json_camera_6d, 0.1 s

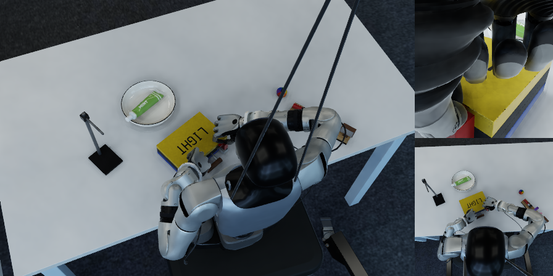R 49 16 1447, -14 80 58, -98 -19 3, 0, tips -42 85 123, -38 98 122, -32 75 77, -47 78 73, -57 80 60. L -43 101 1404, -27 43 86, 62 -61 50, 20, tips 14 79 130, 12 113 129, 14 82 77, 29 84 75, 42 84 66. Camera 1305, 0 -51 -86
{"right": {"position": [0.049, 0.016, 1.447], "rotation": [-0.133, 0.568, -0.812, -0.982, -0.189, 0.028], "gripper": 0.000, "thumb": [-0.042, 0.085, 0.123], "index": [-0.038, 0.098, 0.122], "middle": [-0.032, 0.075, 0.077], "ring": [-0.047, 0.078, 0.073], "little": [-0.057, 0.080, 0.060]}, "left": {"position": [-0.043, 0.101, 1.404], "rotation": [-0.734, -0.672, 0.098, 0.621, -0.606, 0.497], "gripper": 0.020, "thumb": [0.014, 0.079, 0.130], "index": [0.012, 0.113, 0.129], "middle": [0.014, 0.082, 0.077], "ring": [0.029, 0.084, 0.075], "little": [0.042, 0.084, 0.066]}}

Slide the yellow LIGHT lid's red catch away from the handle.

{"right": {"position": [0.055, 0.012, 1.451], "rotation": [-0.153, 0.560, -0.814, -0.979, -0.198, 0.048], "gripper": 0.000, "thumb": [-0.042, 0.084, 0.123], "index": [-0.038, 0.099, 0.123], "middle": [-0.032, 0.075, 0.077], "ring": [-0.047, 0.078, 0.073], "little": [-0.057, 0.080, 0.060]}, "left": {"position": [-0.043, 0.101, 1.404], "rotation": [-0.734, -0.673, 0.097, 0.621, -0.606, 0.497], "gripper": 0.000, "thumb": [0.014, 0.079, 0.130], "index": [0.012, 0.113, 0.129], "middle": [0.014, 0.082, 0.077], "ring": [0.029, 0.084, 0.075], "little": [0.042, 0.084, 0.066]}}
